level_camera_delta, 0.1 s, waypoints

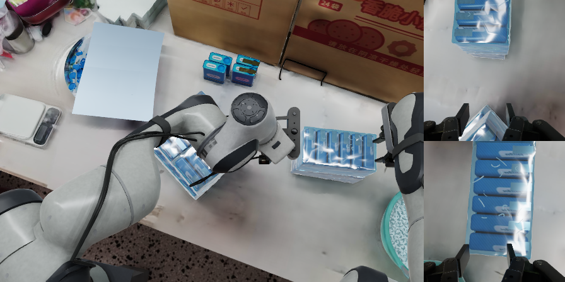R 470 989 260, -23 97 -4, 3 4 100, 53. L 157 977 276, 25 97 6, -5 7 -100, 53. Camera 1237, 0 96 28, 100 0 0

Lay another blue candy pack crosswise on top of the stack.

R544512506505509503499 L563524521491506499501
